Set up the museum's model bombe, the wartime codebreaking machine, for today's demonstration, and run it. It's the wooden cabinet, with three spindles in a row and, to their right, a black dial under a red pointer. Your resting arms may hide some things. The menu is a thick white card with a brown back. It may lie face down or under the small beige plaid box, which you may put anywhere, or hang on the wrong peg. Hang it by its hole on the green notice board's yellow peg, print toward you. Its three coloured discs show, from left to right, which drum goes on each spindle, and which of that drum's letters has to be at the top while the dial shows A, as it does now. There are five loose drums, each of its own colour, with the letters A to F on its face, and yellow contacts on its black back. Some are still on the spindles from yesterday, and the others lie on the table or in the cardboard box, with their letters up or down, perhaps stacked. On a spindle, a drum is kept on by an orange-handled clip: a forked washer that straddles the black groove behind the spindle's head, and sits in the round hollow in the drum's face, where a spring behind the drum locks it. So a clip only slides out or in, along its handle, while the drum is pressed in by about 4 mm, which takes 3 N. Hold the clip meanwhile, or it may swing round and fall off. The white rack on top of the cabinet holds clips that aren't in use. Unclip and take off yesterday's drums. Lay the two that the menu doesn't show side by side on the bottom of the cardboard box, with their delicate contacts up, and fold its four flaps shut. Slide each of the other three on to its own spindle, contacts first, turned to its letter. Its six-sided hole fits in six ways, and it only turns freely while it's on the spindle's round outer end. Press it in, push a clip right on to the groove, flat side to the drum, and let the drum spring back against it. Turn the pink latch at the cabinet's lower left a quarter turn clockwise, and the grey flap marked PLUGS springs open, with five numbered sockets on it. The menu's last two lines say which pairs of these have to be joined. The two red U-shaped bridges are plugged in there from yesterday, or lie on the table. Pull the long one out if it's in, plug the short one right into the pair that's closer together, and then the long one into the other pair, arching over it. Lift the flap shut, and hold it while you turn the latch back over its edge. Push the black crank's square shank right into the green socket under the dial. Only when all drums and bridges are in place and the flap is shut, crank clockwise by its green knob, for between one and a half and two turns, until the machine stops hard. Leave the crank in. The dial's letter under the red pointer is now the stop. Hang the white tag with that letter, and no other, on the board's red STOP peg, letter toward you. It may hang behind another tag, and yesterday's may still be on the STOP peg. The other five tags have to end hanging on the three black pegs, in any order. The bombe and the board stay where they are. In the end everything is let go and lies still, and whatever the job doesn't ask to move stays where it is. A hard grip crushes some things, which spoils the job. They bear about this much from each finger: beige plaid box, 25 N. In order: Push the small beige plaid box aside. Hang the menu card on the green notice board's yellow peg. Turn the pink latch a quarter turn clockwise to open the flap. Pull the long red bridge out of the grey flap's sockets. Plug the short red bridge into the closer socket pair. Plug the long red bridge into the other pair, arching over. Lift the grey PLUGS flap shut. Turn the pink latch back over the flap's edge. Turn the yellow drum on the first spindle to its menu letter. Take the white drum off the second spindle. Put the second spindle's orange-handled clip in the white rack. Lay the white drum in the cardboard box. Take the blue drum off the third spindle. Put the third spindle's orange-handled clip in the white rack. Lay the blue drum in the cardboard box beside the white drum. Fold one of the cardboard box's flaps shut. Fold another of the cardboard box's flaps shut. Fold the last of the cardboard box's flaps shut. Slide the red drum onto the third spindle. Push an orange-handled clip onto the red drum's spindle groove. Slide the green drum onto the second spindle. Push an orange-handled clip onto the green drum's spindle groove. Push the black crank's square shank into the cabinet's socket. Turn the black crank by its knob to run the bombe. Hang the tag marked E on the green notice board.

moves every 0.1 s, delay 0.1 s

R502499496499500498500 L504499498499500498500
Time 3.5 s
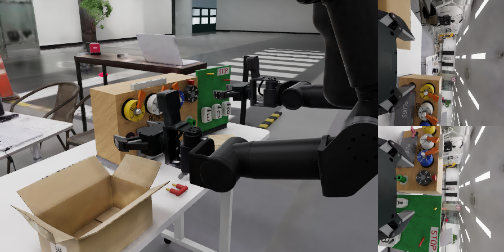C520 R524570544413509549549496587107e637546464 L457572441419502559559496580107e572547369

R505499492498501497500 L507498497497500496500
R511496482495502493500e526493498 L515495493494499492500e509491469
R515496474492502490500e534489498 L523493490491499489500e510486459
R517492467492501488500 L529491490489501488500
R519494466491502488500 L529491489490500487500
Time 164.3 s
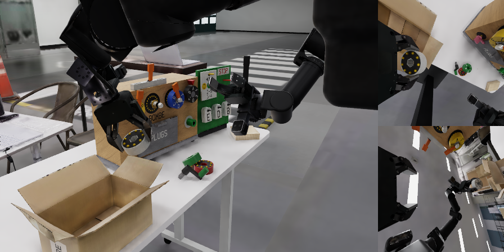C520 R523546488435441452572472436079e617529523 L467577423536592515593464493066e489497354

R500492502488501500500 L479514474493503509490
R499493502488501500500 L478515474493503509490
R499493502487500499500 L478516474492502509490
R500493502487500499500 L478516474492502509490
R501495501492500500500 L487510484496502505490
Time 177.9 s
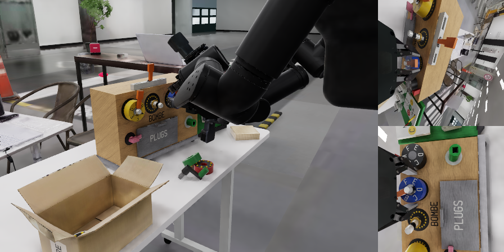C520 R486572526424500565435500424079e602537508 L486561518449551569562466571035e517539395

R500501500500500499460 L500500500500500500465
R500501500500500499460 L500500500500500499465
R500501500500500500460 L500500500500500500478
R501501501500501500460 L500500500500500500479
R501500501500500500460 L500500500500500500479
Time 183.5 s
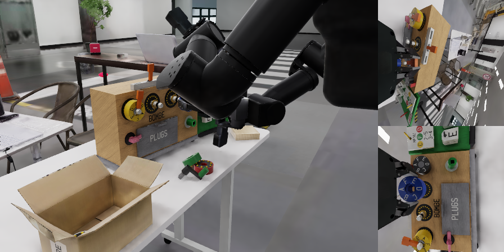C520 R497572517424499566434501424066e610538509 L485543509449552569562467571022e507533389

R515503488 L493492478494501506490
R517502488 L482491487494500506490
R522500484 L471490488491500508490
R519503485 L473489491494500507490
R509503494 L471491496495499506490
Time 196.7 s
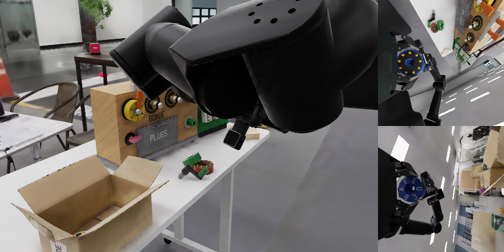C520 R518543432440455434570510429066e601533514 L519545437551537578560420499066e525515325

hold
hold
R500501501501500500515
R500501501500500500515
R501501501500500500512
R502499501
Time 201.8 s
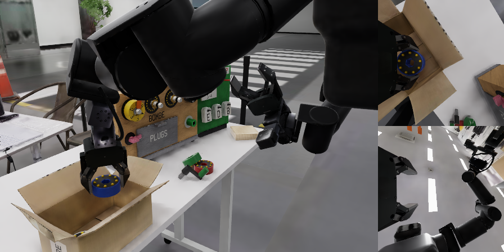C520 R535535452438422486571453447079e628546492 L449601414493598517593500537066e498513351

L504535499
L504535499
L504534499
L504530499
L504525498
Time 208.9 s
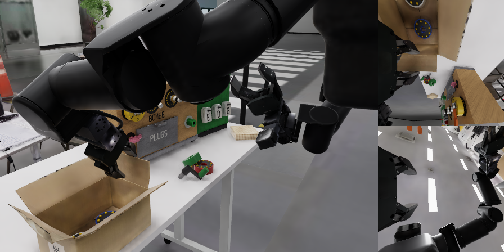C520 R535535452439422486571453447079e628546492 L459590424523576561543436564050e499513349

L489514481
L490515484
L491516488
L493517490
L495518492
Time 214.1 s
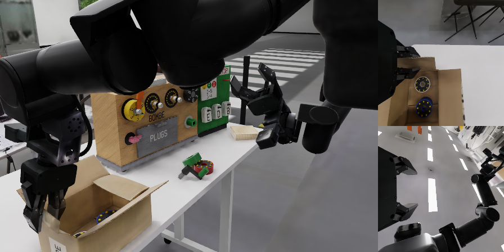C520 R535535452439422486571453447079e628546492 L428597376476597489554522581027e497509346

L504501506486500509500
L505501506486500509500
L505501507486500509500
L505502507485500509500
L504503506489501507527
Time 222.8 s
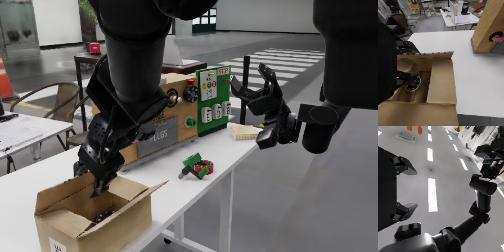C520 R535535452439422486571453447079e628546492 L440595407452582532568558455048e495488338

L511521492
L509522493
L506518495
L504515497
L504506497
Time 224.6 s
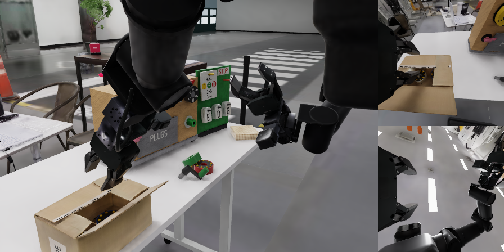C520 R535535452439422486571453447079e628546492 L450585400454583530570555454048e505484326

L528477480496499492500
L527495481496499493500
L529504480495500492500
L525515484496500493500
L520526486496500495500
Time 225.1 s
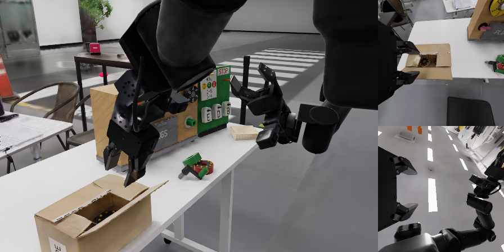C520 R535535452439422486571453447079e628546492 L465579391466592522576540450048e514480318

L520531487496500494500
L509533494497500496500
L496534502
L495526504499501499495
L497517502500501499495
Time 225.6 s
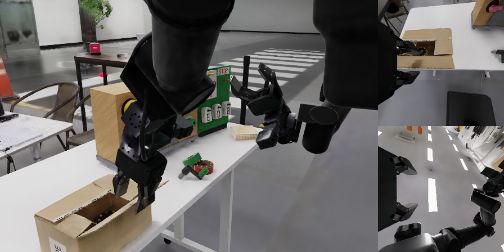C520 R535535452439422486571453447079e628546492 L468594389471594518579534448047e509483322

L499510500500500500490
L500506498499500500490
L500502499496500495490
L499499500493500490490
L494494504492500488490
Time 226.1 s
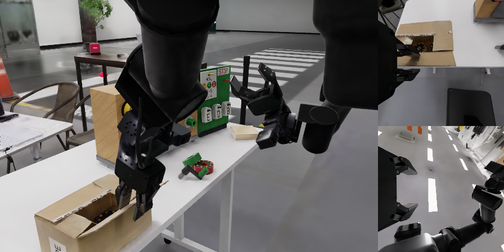C520 R535535452439422486571453447079e628546492 L469597388477596514580527447034e505484326

L493493505491500486492
L491493506491500486495
L491493506491500486500
L490494506490500486500
L490495506490501486506e483510525
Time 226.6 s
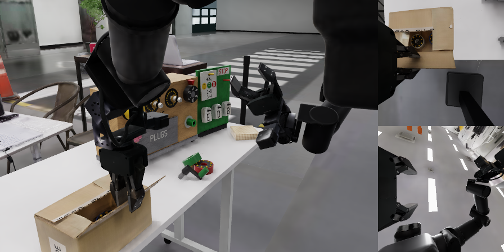C520 R535535452439422486571453447079e628546492 L467594389506600496584493445028e497485334

L490496507491501486500e484512526
L493499505491500486500
L494499504490500486500
L493499505491500487500
L495500504494500492523
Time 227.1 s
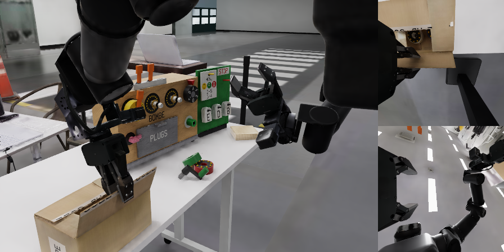C520 R535535452439422486571453447079e628546492 L464592391532592479577462449026e489489348

L497501503497500497523
L497499502499500498516
L495497503500500499505
L491496505
L489496508
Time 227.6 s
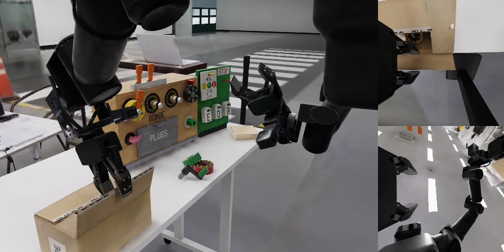C520 R535535452439422486571453447079e628546492 L462591393537589475575455451048e486491355

L485498510
L483501512
L482505513
L484508512
L486511510500500501500
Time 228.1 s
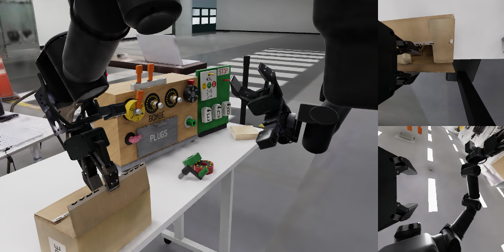C520 R535535452439422486571453447079e628546492 L454591398537590476575456450048e484493361

L487514510501500502500
L489514509505500508500
L491513507509500513500
L495510503510500514500
L497509501510500514500
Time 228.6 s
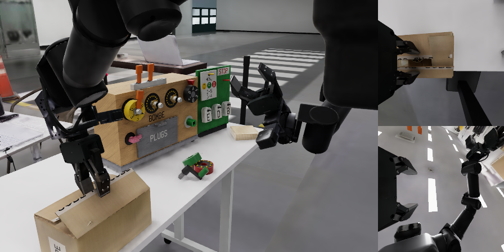C520 R535535452439422486571453447079e628546492 L447597403523596484580472447048e485495363

L499509500509500513500
L500510499508500513500
L502509499506500509500e509505482
L503507498504500504500e507506488
L503493499
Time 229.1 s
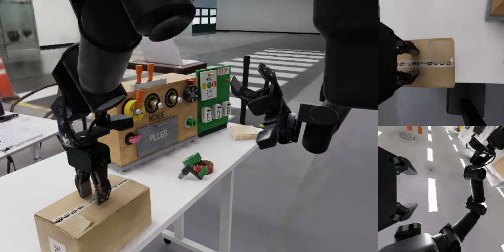C520 R535535452439422486571453447079e628546492 L445601404501600499583498445048e488494352

L502478498
L499462500
L497454501
L497449502
L497446502
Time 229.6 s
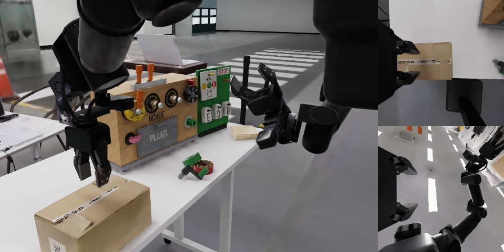C520 R535535452439422486571453447079e628546492 L446586403502600499583498445048e491489345

L497443502
L497442502
L497465502
L497488502
hold
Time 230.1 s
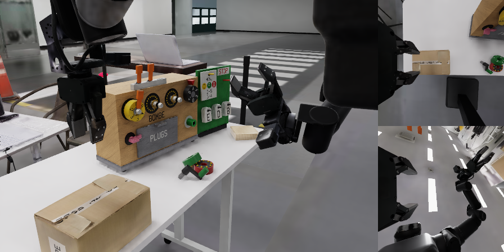C520 R535535452439422486571453447079e628545492 L446563403501600500583499445048e493482338

hold
R512495506 L506504508504499500529
R525491513 L513509516509499499529
R531490515 L517512519511500498520
R520493509 L511509511507500498506
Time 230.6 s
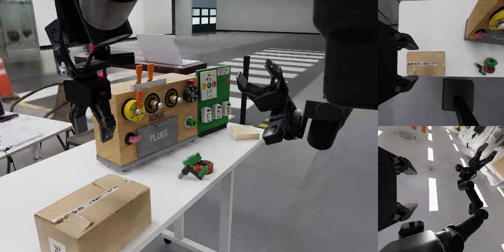C520 R541532455439422486571454447079e633543496 L449565408501600509584504446074e494482338

R520493510e525492505 L512509511507499498500
R527490513e531488507 L514510517510497498500
R532490517 L518512518510498497500
R520493510 L512509511506499498500
R507497504 L514510514507497498500
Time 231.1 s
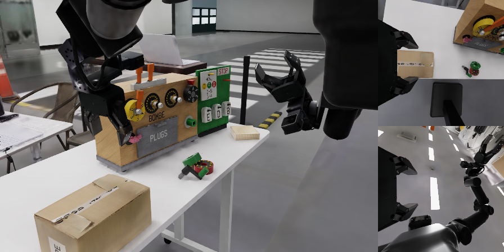C520 R553528461438422486571453447079e645538502 L455570416503597524586510449076e495483336

R502498501 L519513523512495497500
R501499500e506500495 L518513519510496497500
Re506501494 L518514518508494496500
L521515523510493496500
L520514519508495496500
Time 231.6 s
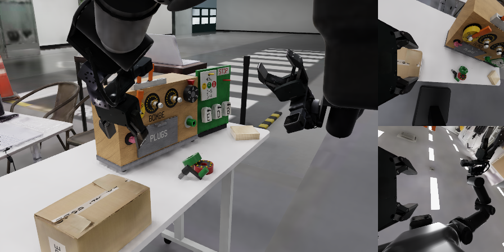C520 R554527462438423486571453447079e648537502 L462575427504591542591515461076e495485336

L521515518507493496500
L521515523508490496500
L521514519506493496500
L520514520505492496500
L522516524506489495500
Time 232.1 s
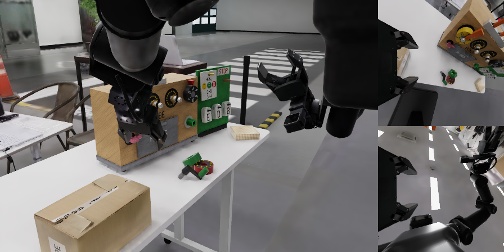C520 R554527462438422486571453447079e648537501 L471581437501584555596514477076e494490339

L521514520505492495500e500517508
Re504500495 L521514519503491495500e500519509
Re504500495 L522516523503488495500
L522513521502491496500
L520513520501490495500
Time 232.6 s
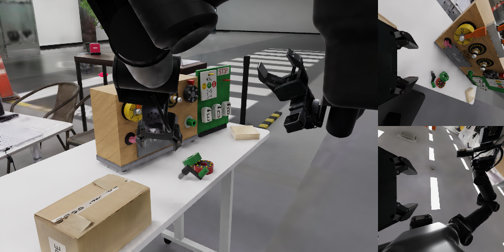C520 R554527462439422486571453447079e649537500 L480587449495579561600508498076e493498345

L521514523501488495500
L519513519500491496500
L519514519498490495500
L519515523497487495500
L519512521499491496500
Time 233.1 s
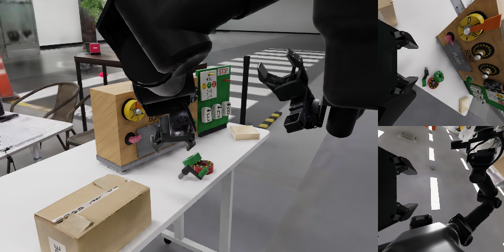C520 R554527462438422486571453447079e649537500 L488594459488581558598501519076e492506354

L518513520497491496500
L519516522494487495500
L518511520497491496500e508523523
L518511520496492496500e510523525
L519516521492488495500
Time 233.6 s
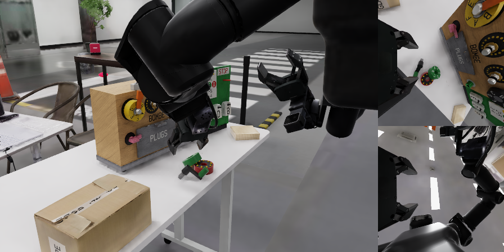C520 R554527462438422486571453447079e649537500 L496600469484585550593496537076e494517367

L518511520495492495500
L517511519493493495500
L517515520489490495500
L517509520494494497500
L514508517494495497500
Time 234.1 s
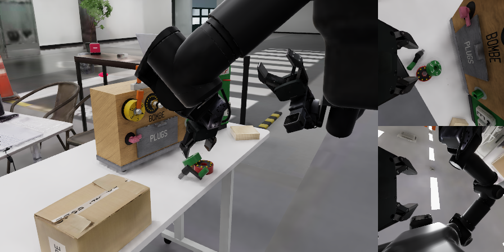C520 R554527462438422486571453447079e649537500 L505606478484592534585496552076e499526383

L513511514491494496500
L514508517493495496500
L508505513495496498500
L505507509496497499500
L504508507497498499500
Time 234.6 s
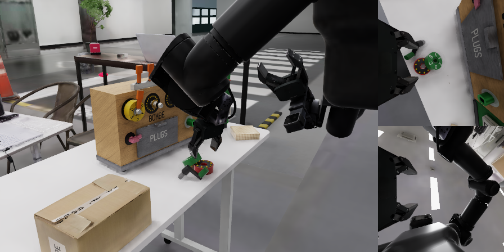C520 R554527462438422486571453447079e649537500 L510610485486597522580498560076e504529396

L503508505
L502507504498499499500
L502507504498499499500
L503506504498499499500
L503506503498499499500
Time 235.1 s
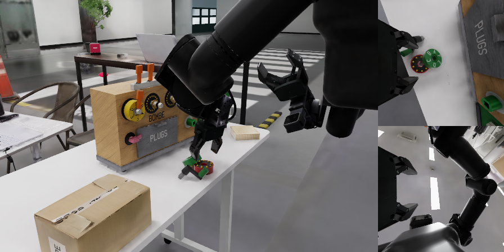C520 R554527462439422486571453447079e649537500 L511614487487597518579499562076e506529402

L502505503
L502503502
hold
hold
hold
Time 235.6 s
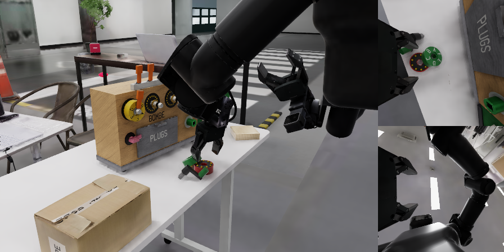C520 R554527462439422486571453447079e649537500 L512615488488598517578499562076e508530404

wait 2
L498512501499493500500
L497524502499487500500
L500525501499490500500
L501519501500494500500
L500514501
L500513500
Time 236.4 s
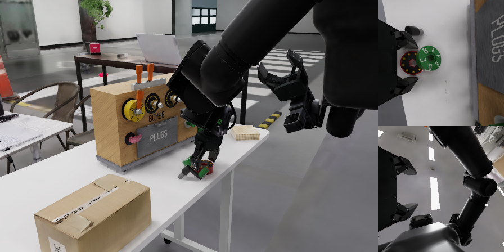C520 R554527462439422486571453447079e649537500 L510624489485598515569500573076e513532407

L500507500
L501502500
L501500500500500499492
L500500500500500499492
L500500500500500500484
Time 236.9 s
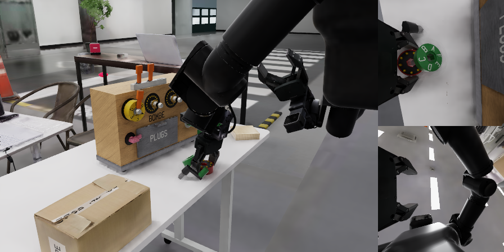C520 R554527462439422486571453447079e649537500 L511627489485598514568500573073e514532409

L500500500500500500484
L500500500500500500486
L500500500500500500487
L500500500500500500492
L500500500500500500492
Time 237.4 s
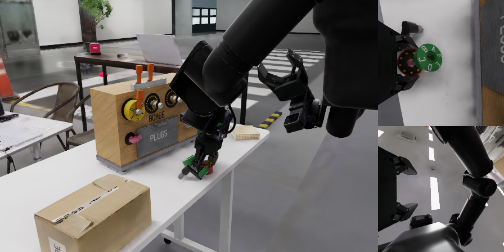C520 R554527462439422486571453447079e649537500 L511627489485598514568500573066e514532409

L504500500500500500492
L508499501
L511499501
L512499502
L512499503
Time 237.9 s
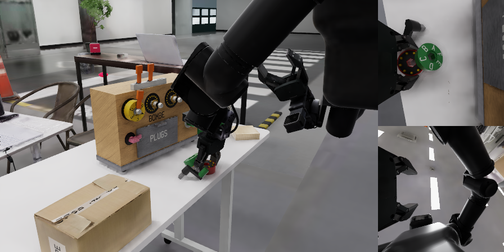C520 R554527462439422486571453447079e649537500 L513626489485598514568500573066e515533409

L513499505
L513500506
L514500505
L513500504
L512499504
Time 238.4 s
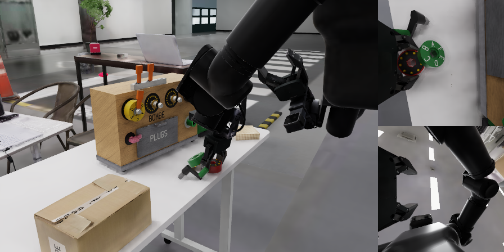C520 R554527462439422486571453447079e649537500 L518626491485598514568500573066e517534410

L510488504
L508478503
L505466504
L502459502
L499473503
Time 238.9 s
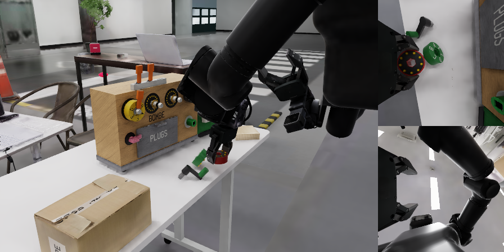C520 R554527462439422486571453447079e649537500 L523616492485598513568500573066e516534408

L499491503e493495500
Le496496501
hold
hold
hold
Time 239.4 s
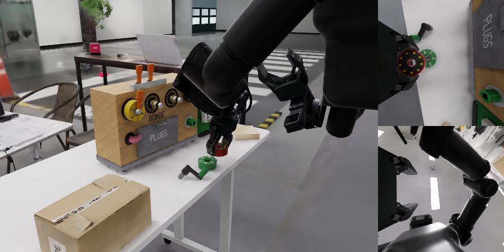C520 R554527462439422486571453447079e649537500 L523612493485598514568500573066e513533406

hold
L500487493505505497490
L500474486509510493490
L496479487506507495490
L495478488506506496490
L501472486509509493490
L496479489507506495490
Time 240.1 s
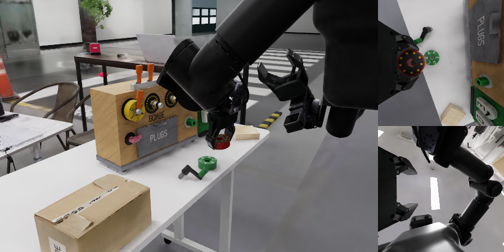C520 R554527462439422486571453447079e649537500 L524601488498596528577484562066e505530395

L496479488507506495490
L501472485509510493490
L496479488506507496490
L495478488506506496490
L501472485509510493490
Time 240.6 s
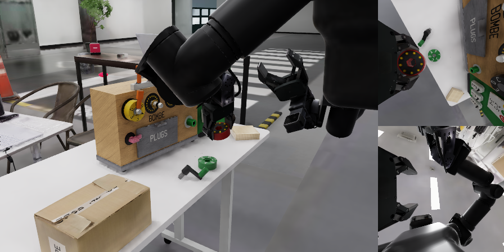C520 R554527462439422486571453447079e649537500 L524589481513591540582468547066e498524382

L496479488507506495490
R496503500495495497500 L495479488506506496490
R493506499490491494500 L500472485509510493490
R496503498493493496500 L495478489507506496490
R496503498493493496500 L495479488506506496490
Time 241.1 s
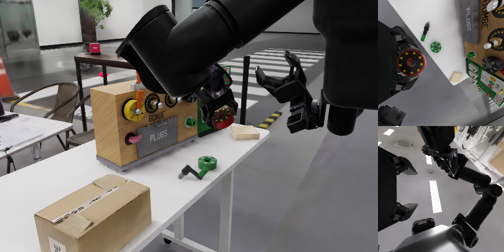C520 R553528462436424488572446456079e649536502 L524577475530582549583453528066e494517370

R493506498490490494500 L501472485509510493490
R496504498493493496500 L495479489506506496490e499492484
R496504498493493496500 L496479489506506496490e500493484
R493506498490490493500 L502472485509509493490
R495503499493493496500 L497480488506506496490
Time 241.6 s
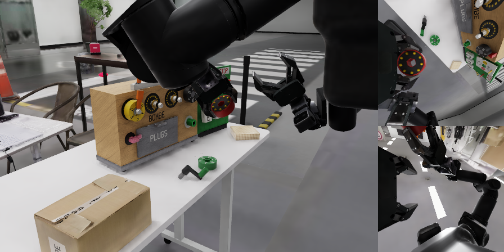C520 R549531461430429490571434476079e649535504 L525564469546571554580441509066e492512362

R495504499493493496500e502497503 L497480488506506495490
R493506498490490494500 L500472485509509493490
R496504500493494496500 L496480489507506496490
R495503500493493496500 L497479489506506496490
R493506499490490493500 L500472485509509493490
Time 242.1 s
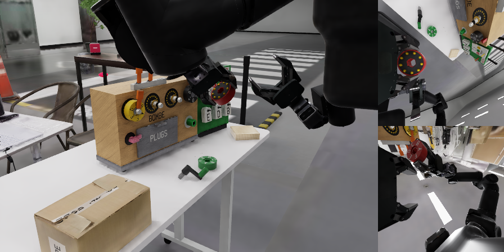C520 R546534460426434490567426497079e649534507 L525553462560558555574433490066e492506354

R496503499493493496500 L498479489507506496490
R495504498493493496500 L498479489506506495490
R493506498491491494500 L501473486508509493490
R495504499494493495500 L497479490507506496490
R495505499492492495500 L498492496503502499490
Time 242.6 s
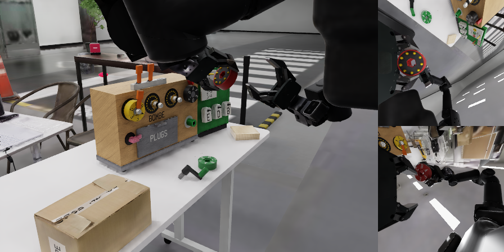C520 R543536459421439489558421518079e647532511 L525540455573543552563429470066e492501349

R493507498489489493500
R491507498489488493500
R491507498488488492500
R491508498488489492500
R491509498489489493500
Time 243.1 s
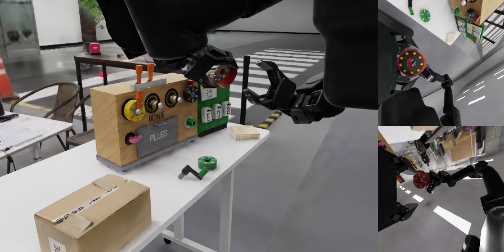C520 R539539458417447485542421546079e645530515 L525539455574542552563429468066e492500348

R495506499495493496500
R495505499495494496500
R495506498492492494500
R494506499493493495500
R495506499494493496500
